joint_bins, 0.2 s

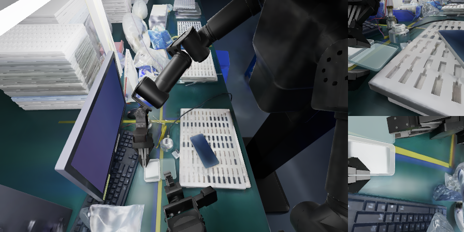R joints -53 -2 78 -52 -18 17 40, 454 162 33, 0 67 -74, 100 7 6, 2. L joints -9 45 -16 -74 -86 -66 12, 356 225 27, 25 -80 -55, -17 52 -84, 37. Camera 334 431 681, -1 -62 -78, -100 3 -1

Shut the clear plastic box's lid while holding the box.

128 128 128 128 128 128 128 0 128 124 129 126 133 128 118 87
